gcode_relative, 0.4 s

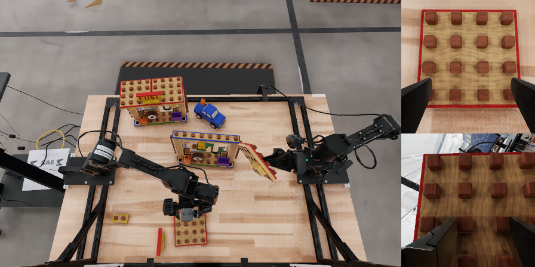R -58 -189 315, -7 100 6, 44 9 -90, 45. L -197 65 64, -47 -3 -88, -7 100 0, 70. Camera -296 6 1050, 42 1 -91, 0 -100 -1

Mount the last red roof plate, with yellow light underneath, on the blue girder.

T1 G91 G1 X7.6 Y28.4 Z3.1 A-8.9 B-14.8 C-0.6 S31.2
T2 G91 G1 X0.0 Y0.0 Z0.0 A0.0 B0.0 C0.0 S70.2
